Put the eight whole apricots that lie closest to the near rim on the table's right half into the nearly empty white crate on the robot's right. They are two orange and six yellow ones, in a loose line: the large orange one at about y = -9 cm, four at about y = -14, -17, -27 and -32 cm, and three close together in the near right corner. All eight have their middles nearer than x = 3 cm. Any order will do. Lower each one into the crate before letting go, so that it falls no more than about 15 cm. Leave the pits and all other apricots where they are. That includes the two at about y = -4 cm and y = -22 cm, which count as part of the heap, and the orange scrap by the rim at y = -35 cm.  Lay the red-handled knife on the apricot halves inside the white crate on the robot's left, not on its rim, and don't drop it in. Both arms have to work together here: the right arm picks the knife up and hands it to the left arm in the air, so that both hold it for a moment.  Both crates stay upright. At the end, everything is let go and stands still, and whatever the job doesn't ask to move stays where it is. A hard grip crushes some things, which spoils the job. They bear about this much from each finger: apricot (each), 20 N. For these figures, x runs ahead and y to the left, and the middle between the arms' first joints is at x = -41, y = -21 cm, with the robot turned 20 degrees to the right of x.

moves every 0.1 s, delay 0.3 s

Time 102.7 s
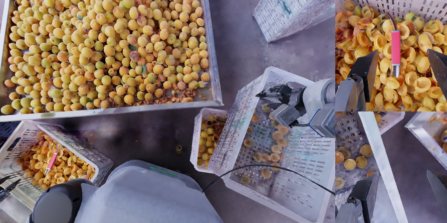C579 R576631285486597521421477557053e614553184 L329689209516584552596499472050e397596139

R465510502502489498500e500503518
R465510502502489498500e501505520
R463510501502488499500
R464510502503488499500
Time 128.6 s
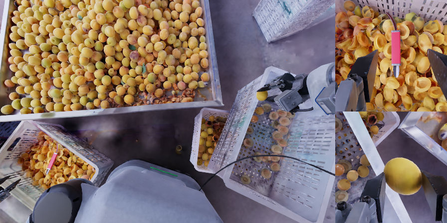C579 R584632289480597512434478572037e620564193 L329689209516584552596499472050e397596139

R531520497499504499500e498494494
R529524497498504498500
R524526499498505498500
R520531498498505499500
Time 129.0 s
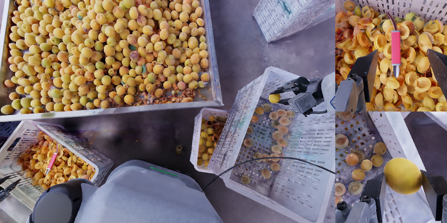C579 R597638288483598511437481575037e621565191 L329689209516584552596499472050e397596139

R516532498498504499500
R514534498498504499500e499500504
R512534498498504499500e499499505
R512534497498504498500
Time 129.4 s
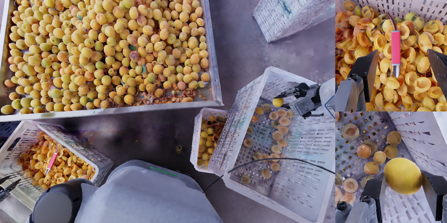C579 R605650287486599510441484579037e622567191 L329689209516584552596499472050e397596139

R510534498498504498500
R509535497498504499500
R509534498498503499500
R507521498
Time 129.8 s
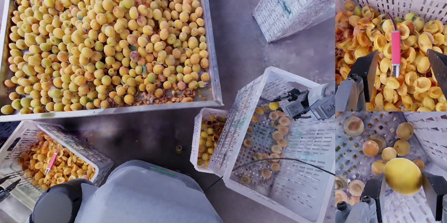C579 R610664287489599509445487583037e623569193 L329689209516584552596499472050e397596139

R507518499499502499500
R507518501500503499500
R506520499
R505514500499502499500
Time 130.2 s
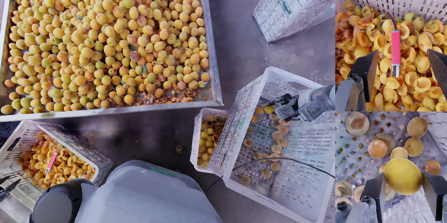C579 R613674286490599508448488584037e623571195 L329689209516584552596499472050e397596139

R505511500
R504509501
R504509500
R503507500499501499500
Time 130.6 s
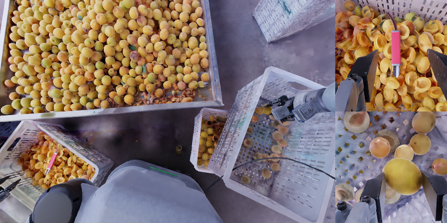C579 R614680286491599507450490586037e624573197 L329689209516584552596499472050e397596139

R503506500
R503504501e502506500
R503505500500501500526e503507499
R501505501501501500526
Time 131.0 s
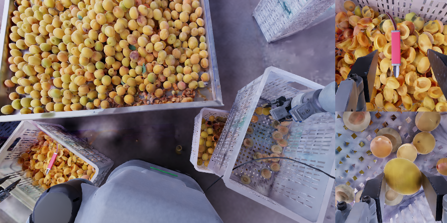C579 R615683286491599506450491586037e624574198 L329689209516584552596499472050e397596139

R501505501501501500518
R500503500500500500505
hold
hold
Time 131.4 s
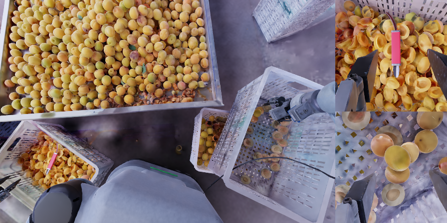C579 R615685286492599506451490587061e624575198 L329689209516584552596499472050e397596139

hold
hold
hold
R493476501501498502500
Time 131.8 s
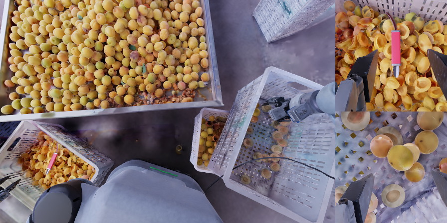C579 R615685286492599506451490587062e624575197 L329689209516584552596499472050e397596139

R486453502501495504500
R483440506503494505500
R484441504503494505500
R484442503503494505500
R484443504503495505500
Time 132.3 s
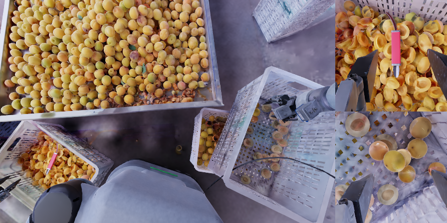C579 R610670286486599506446487584062e624572195 L329689209516584552596499472050e397596139

R479445505503495504500
R474447505503494504500
R463455505503494504500
R457463505503494504500
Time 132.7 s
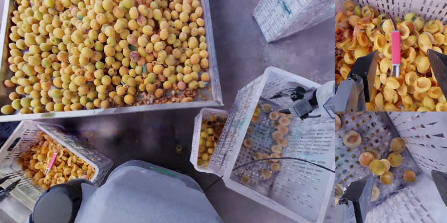C579 R602647286478597508441481578062e622566192 L329689209516584552596499472050e397596139

R457478502502494504500e489481504
R463489502502496503500e490484504
R466498500501496503500
R465500501500496503500
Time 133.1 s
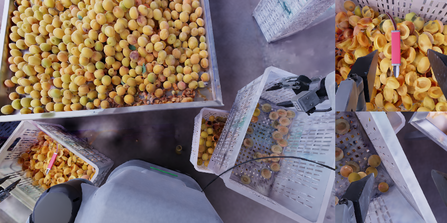C579 R585632289470595510436473572062e619560193 L329689209516584552596499472050e397596139

R464504501500496503500
R464506501501496503500
R465509500501496503500
R465510501501496503500
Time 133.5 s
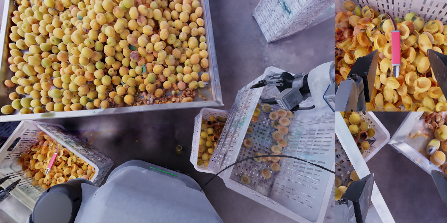C579 R571631290466594509434469568062e616557195 L329689209516584552596499472050e397596139

R465511500500496503500
R465510500500496503500
R465510500501496502500
R465510500501496502500e501508516
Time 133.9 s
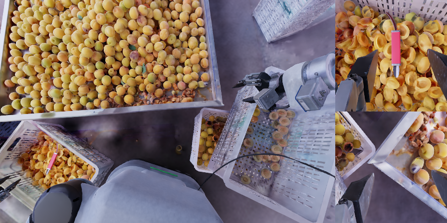C579 R557635292461592509432465564062e615556200 L329689209516584552596499472050e397596139

R465510500500496503500e502511518
R464510501500496504500
R465510501501496503500
R465510500501496503500
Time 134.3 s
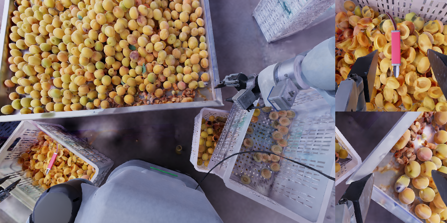C579 R543639293457590508430461560062e613556206 L329689209516584552596499472050e397596139

R465510500501496503500
R466510500501496503500e496508520
R466509500500496503500e496510521
R464509500500496503500
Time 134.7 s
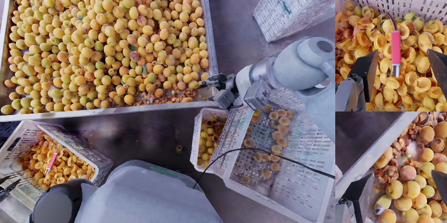C579 R528642294453588508429457555062e611558214 L329689209516584552596499472050e397596139

R465509501501496503500
R466510501501496503500
R466510501501496503500
R466509501501496503500
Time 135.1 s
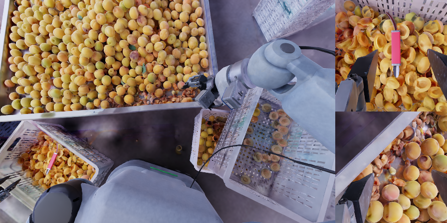C579 R514646295449586506428453551062e608560223 L329689209516584552596499472050e397596139

R466509502501497503500
R466509503501497503500e489511523
R467509502501497503500e488512523
R466509503500497504500
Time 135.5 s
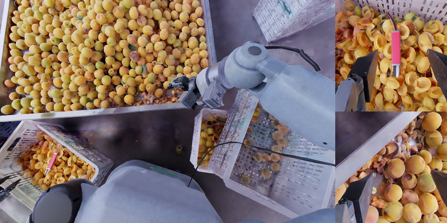C579 R500650296445583505427449546062e603562232 L329689209516584552596499472050e397596139

R466509503500496503500
R467510503501496503500
R467511503502497503500
R468513503501497503500
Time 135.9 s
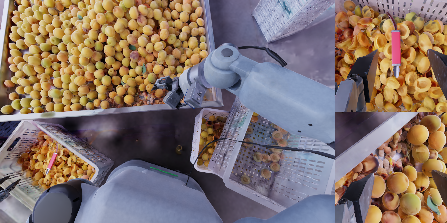C579 R486654297441581502427445541062e597565241 L329689209516584552596499472050e397596139

R470515502501497503500
R475515503501497503500
R483512501e493519513
R487511502500499502500e497519510
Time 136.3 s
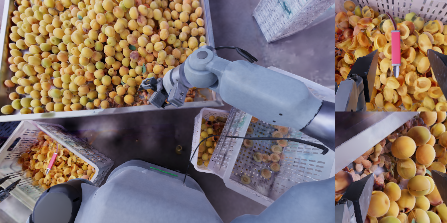C579 R472659298437578501428441536062e590570249 L329689209516584552596499472050e397596139

R489510501
R491510500500499501500
R495506501
R498506501500499501500e501512503
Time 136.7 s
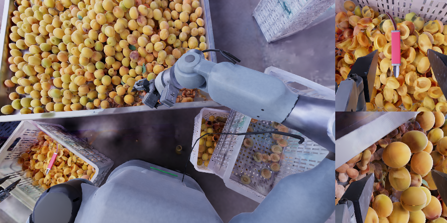C579 R466664299435576500428439534062e587576254 L329689209516584552596499472050e397596139

R498507501e503514503
R498506501
R498504502
R498505502501500501500
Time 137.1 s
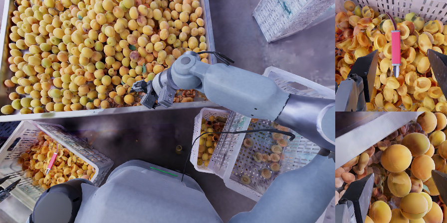C579 R464667298434575499428438532062e586579256 L329689209516584552596499472050e397596139

R498505500
R499506499
R499504500e502512502
R499503499e502511501
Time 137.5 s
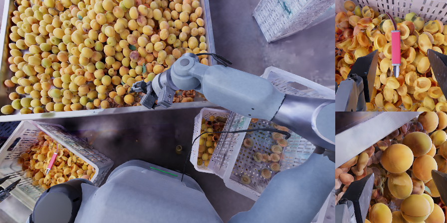C579 R463669299434575499429437532062e587582256 L329689209516584552596499472050e397596139

R500499501
R501499502
R501500501
hold
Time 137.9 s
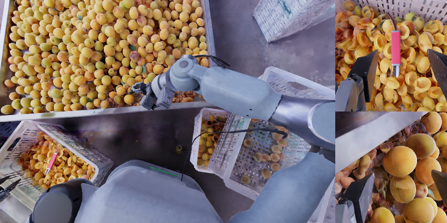C579 R463670298434575499429437532062e586585257 L329689209516584552596499472050e397596139

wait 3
R492510500500499500500
R484519500
R481522498
R484519499
R488515500e492520507
R491512500e495521505
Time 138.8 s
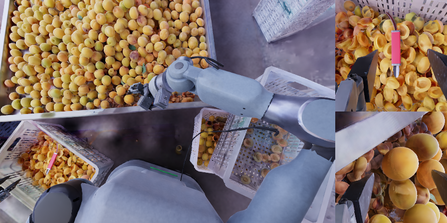C579 R458675299434575499429437531062e584589260 L329689209516584552596499472050e397596139

R494505500499500500495
R497501499499499500495
R498499500500499500492
R499500500500500500492
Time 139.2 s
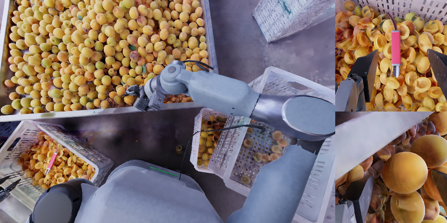C579 R455680299434575499428438532061e581594262 L329689209516584552596499472050e397596139

R499500499500500500492
R499500499500500500492
R499500499500500500492
R499500499500500500492
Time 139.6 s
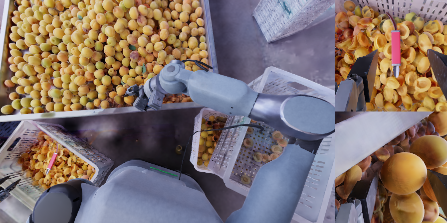C579 R455680299434575498428438531051e581594262 L329689209516584552596499472050e397596139

R499500499500500500492
R499500499500500500495
R499500499500500500495
R500491499500499500506
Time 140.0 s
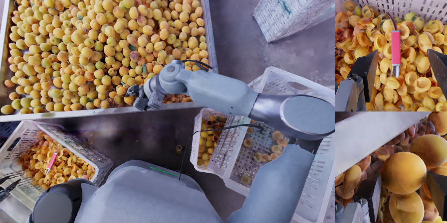C579 R454680299434575498428438531045e581594262 L329689209516584552596499472050e397596139

R500481499
R502466501
R505457502e512488492
R509452503e515487490
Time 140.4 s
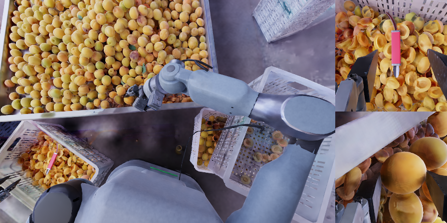C579 R454677298434575497428438531045e581592261 L329689209516584552596499472050e397596139

R511450502
R507469503
R503490503
R502501500
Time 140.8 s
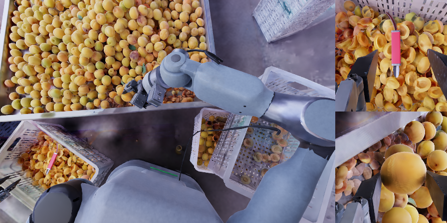C579 R457659298434575497428438531045e584587259 L329689209516584552596499472050e397596139

R502501501
R502501502
R502501502
R502500502
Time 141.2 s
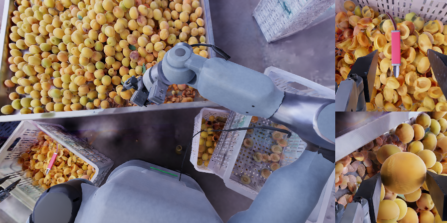C579 R458656298434575498428438531045e586585258 L329689209516584552596499472050e397596139

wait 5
R514497499499502499500
R529495499499503498500
R535493499500504497500
R533493496499503497500
